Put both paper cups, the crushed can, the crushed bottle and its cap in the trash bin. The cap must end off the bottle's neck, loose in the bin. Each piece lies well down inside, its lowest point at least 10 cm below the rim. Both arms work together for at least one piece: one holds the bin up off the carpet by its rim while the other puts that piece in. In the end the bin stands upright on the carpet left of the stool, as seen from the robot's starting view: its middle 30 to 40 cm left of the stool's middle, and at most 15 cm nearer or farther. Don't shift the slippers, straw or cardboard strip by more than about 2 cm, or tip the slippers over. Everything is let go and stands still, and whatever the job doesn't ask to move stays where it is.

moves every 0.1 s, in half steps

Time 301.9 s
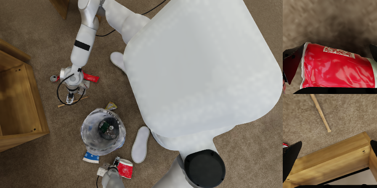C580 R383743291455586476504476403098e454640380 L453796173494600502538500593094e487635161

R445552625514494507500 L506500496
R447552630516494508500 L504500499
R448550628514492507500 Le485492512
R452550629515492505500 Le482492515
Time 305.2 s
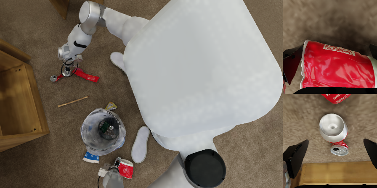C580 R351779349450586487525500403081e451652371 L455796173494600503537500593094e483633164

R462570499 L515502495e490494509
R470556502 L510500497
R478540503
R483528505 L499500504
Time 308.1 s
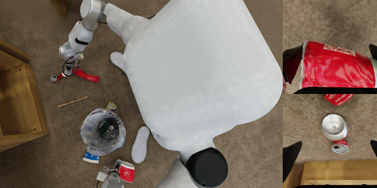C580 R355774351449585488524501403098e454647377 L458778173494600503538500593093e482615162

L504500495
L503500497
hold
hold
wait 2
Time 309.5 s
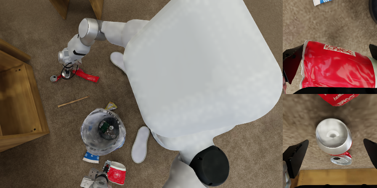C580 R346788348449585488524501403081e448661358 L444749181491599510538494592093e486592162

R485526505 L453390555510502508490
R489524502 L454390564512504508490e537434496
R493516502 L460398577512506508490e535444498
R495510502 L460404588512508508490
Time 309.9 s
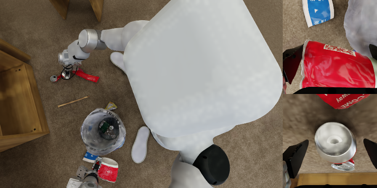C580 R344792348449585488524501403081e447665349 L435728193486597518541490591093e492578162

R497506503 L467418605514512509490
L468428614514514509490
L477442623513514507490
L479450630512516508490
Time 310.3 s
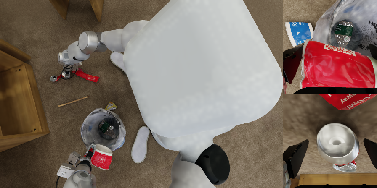C580 R344792348449585489523501403081e446666347 L429714216482594527549484586093e492573166

L486474633514516507490
L487492636516516508490
L495536621515512505490
L501568609513508505490
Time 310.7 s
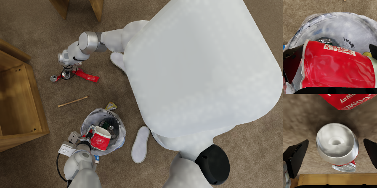C580 R344792348449585489524501403081e446666347 L427716241480590539558479579093e484579171

L503604569508502503490e446608504
L500620540e456620499
L500628517501496503490
L499628508498496506490
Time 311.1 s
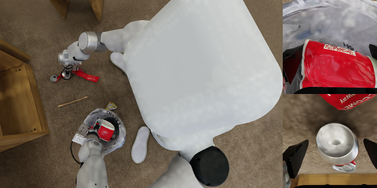C580 R344792348449585489524501403081e446666347 L428741249478589540558479579093e475601173

L504626499494498504490
L505620498492498504490e490612509
L501592498492498504490e502594501
L501568503497496503490
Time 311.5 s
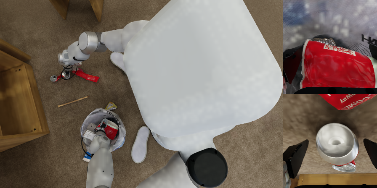C580 R344792348449585489524501403081e446666347 L430762248475590535558485580093e472620175

L494546504496498505490
L498538506
L499532504497500501490e503536503
L498530499e506534500
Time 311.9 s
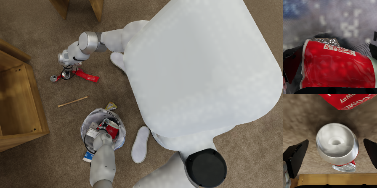C580 R344792348449585489524501403081e446666347 L430770248474591533558488581093e472627177

L499518504499500502490
L497510503
L496504505
L499504504
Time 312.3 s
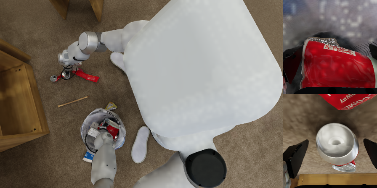C580 R344792348449585489524501403081e446666347 L430772248473591532558488581093e472629177

L497502503
L499500504
L497500503
L497500503
L499500504
L499500504
L499500504
L497500503
L497500503
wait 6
R500500500500500500460 L502500501500500500514
R500500500500500500460 L502500501500500500505
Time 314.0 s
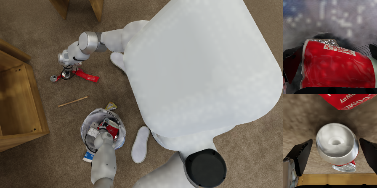C580 R344792348449585489524502403062e446666347 L429772248473591532558489581094e472629178

R500500500500500500468
R502500501500500500485
R502500501498500499485
R500500500498500499485
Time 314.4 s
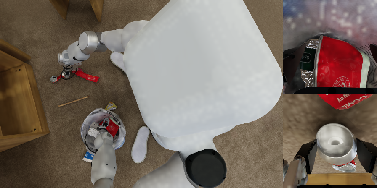C580 R344792348449585488524501403054e446666349 L429772248473591532558489581095e472629178

R502484505
R506468502
R516436502
R527416497
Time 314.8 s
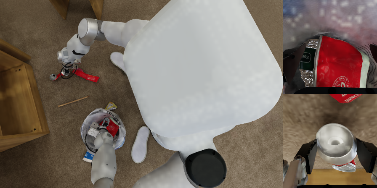C580 R346784350449586490523502403054e448659361 L430772248473591532558489581095e472629178

R526428492
R519450490
R510476491 Le507508492
R501488496 Le507508492
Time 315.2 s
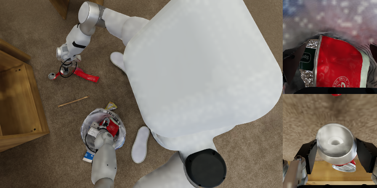C580 R350776349449585488524501403054e451651372 L430772248473591532558489580095e472630177

R500496500
hold
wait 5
R503494486 L502488494
R507490475499502497490 L506476489
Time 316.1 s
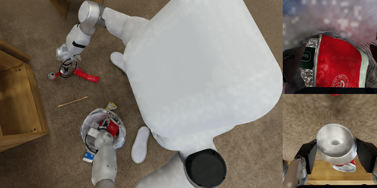C580 R350775348450586489523501403054e451650373 L430771248473591532558489581095e474628175

R516480442496500494490 L514444479504502501500
R525468420494500494490 L523420472508504503500
R536456394492498493490 L531396467511510506500
R544448382490496492490 L541382470513516507500
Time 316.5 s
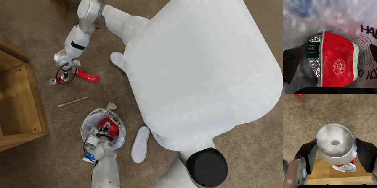C580 R356769332454588486522496403054e452647375 L434753242472588539563486577095e480615165

R550442380490496492490 L545376469512520508500
R550438384493496491490 L547378470512522513500
R554436385493494491490 L553382466512522515500
R555432388492492493490e504498506 L555386458511522517500
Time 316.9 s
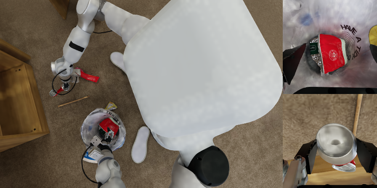C580 R367757310461590481524490403054e452644377 L443728235471581551576488564095e498595152

R561432394494492494490e504498506 L554396443508520518500
R565432396494492494490 L556408427505516517500
R570432400494490494490 L554430415502510518500
R567428401494490494490 L551444410500506519500e654480466
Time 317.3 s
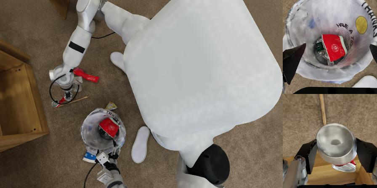C580 R381744291467591477528486405054e451643377 L454710219466575556584498554095e525584143

R572428407494488494490 L548464409498504516500e645496475
R572426405494486494490 L535474413496504518500
R577428409496486494490 L524492426495502515500
R579428409496484494490 L515502440495500513500
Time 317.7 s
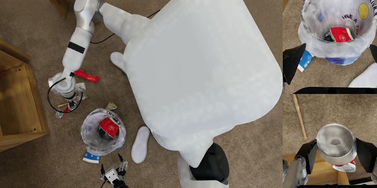C580 R396730274474593472534482408054e449642374 L460706204459572555586510551095e547584140

R589430413496482494490 L511506464497500508500
R589430417498482495490 L506506479499500504500
R596438422498480493490 L503504491
R600442423498478493490 L502502494
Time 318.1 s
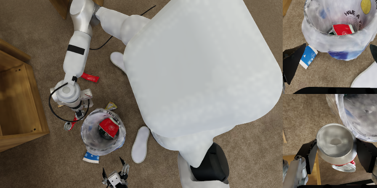C580 R415717259483594469545479413054e444642368 L462706200457572555585513550095e551584140

R610464435502478488490
R621482441504476484490
R620516450507478481490e464502440
R616540455509482480490e464504430
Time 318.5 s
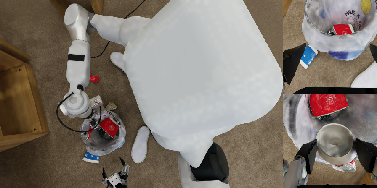C580 R439716248500596471554476420054e438644357 L462706200457572555585513550095e551584140

R579582464516492480490
R544612467519500483490
R516626478517508487490
R502626484517510489490e498536435
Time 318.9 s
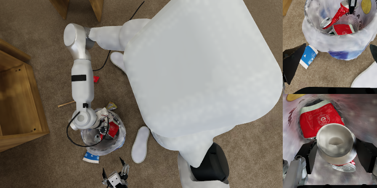C580 R447737241510598482552479417054e435651343 L462706200457572555585513550095e551584140

R494602494513510492490e495520449
R490576499511508498490
R492554499506506500490
R499546497504504499490
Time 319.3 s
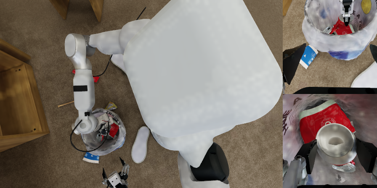C580 R445750241511598487547483414054e435655336 L462706200457572555585513550095e551584140

R500538500504504499490
R500534500504502499490
R500524500e495498485
R502516501503502499490e493492489
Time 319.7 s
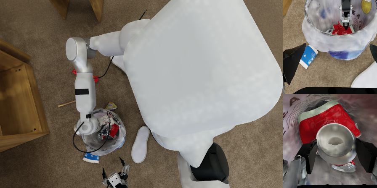C580 R445756241512599489546485412054e435656333 L462706200457572555585513550095e551584140

R497508501
hold
hold
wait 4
L498502493e503504499
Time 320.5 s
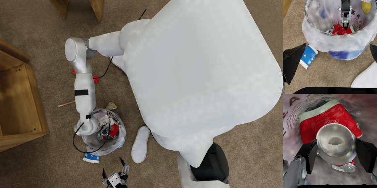C580 R445757241512599490545486412054e434656333 L462707199457572555585513550095e552585140

L496504471497498503500e518512498
L489506441494496506500e539524497
L490514416491494507500e557538495
L490524392487490508500e569556497
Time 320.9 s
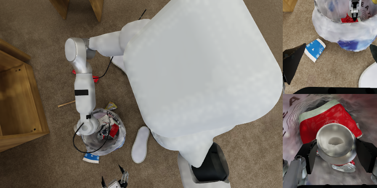C580 R445757241512599490545486412054e434656333 L460708187453573550584520551095e560591139

L496536380487488506500e575574499
L501550379488488504500e574594501
L506572383489488502500e566614507
L507590403492490499500e551632512
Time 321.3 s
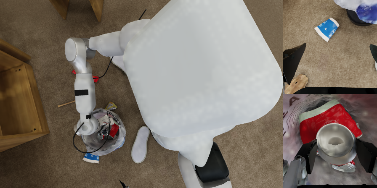C580 R445757241512599490545486412054e434656333 L461720164448575540580526554095e573612140

L505610427494492494500e530648517
L492628463497496490500e500658523
L477638498500502489500e470660530
L461640533500510487500e438656535
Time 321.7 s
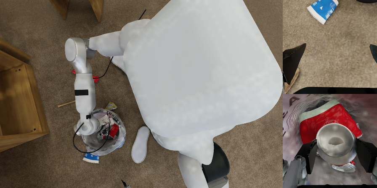C580 R445757241512599490545486412054e434656333 L459747159454580539583522552095e571643145

L442632562499516485500e407644539
L423618585498522482500e382626545
L407596599495528483500e361604550
L399574604491532484500e349580554
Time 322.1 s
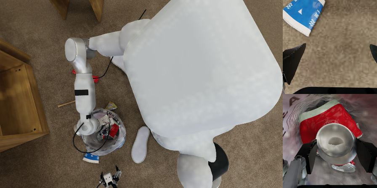C580 R445757241512599490545486412054e434656333 L444770177473586543593513534095e547667155

L397550597484532486500e346554555
L398526589481532487500e350530557
L403506574479532488500e356510557
L410492555476528491500e372496554
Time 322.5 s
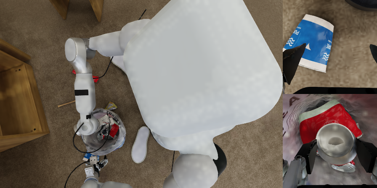C580 R445757241512599490545486412054e434656333 L424775194490594534599507509095e518674166

L422484540477524494500e393486549
L439482529480518495500e415482542
L455482518484512496500e440484532
L476490508490508499500e465490519
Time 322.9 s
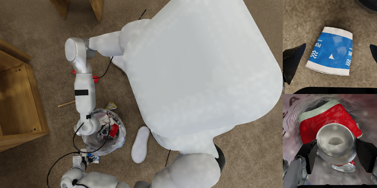C580 R445757241512599490545486412054e434656333 L412771200497597522600504496095e502671173

L490498503e487496508
hold
hold
hold
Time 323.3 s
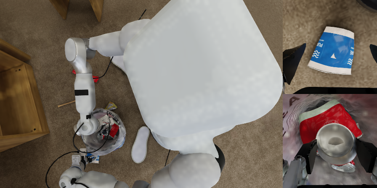C580 R445757241512599490545486412054e434656333 L412771200497598521600504495095e500671174

hold
R500512500 L499508502499500497500
R500524500 L501518503
R503530503 L503542503497500497500
R505532504 L504564501496500494500
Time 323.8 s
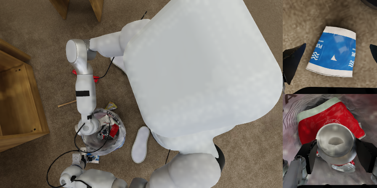C580 R444761240511599489545485412054e435657332 L412776200499598520600502495095e497671178

R506530502 L506578508498500495500
R505528504 L504580506498500495500
R503522503 L508566501
R502520505 L504546499
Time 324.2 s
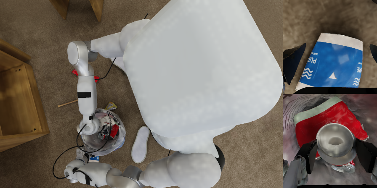C580 R445765240512599489545485412054e436659331 L412790203502598519600500494095e490672189

R502516505 L503532497
R504514508 L503526499
R503512510e495492496 L502518501
R503510510e494490498 L501512498
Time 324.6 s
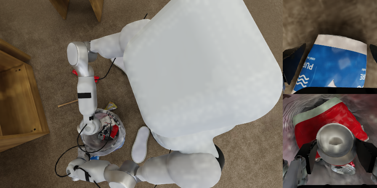C580 R445765240512599489545485412054e436658330 L412795203502598518600499494095e487672194

R501508509 L499506497
R501508509
R501508509 Le503498491
R501508509 Le503498491
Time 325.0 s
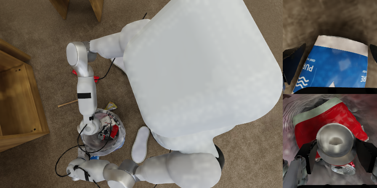C580 R445765240512599489545485412054e435658330 L412795203502598519600499494095e486671195

R501508509 L500500494
R501508509
R501508509
R501508509
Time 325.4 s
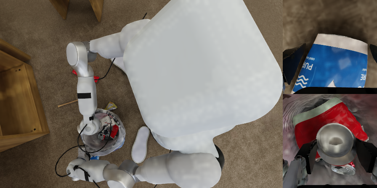C580 R445765240512599489545485412054e435658330 L412795203502598518600499494095e486671195

R501508509
R501508509502500501540 L500500500499498502471
R501508509502500501540 L500502500499498502471
R502506507502500501537 L501502503500500500477
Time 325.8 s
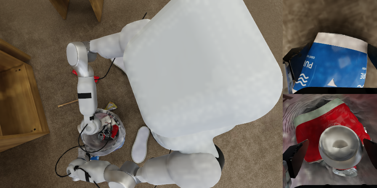C580 R445766240511599489545485412086e435658330 L412795202501598518600500495084e487671193

R501502504500500500518 L501502503501500498483
R501502504501500498506 L501502503500500500483
R501502503 L501502503500500500483
L503502503
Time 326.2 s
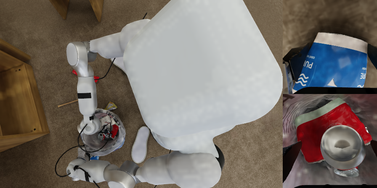C580 R445767241512599490545485412098e435658330 L412795202501598518600500495084e487671193

L504502501
L504502501
R501488504 L504486501
R498476506 L503470499
R493442508 L502438501
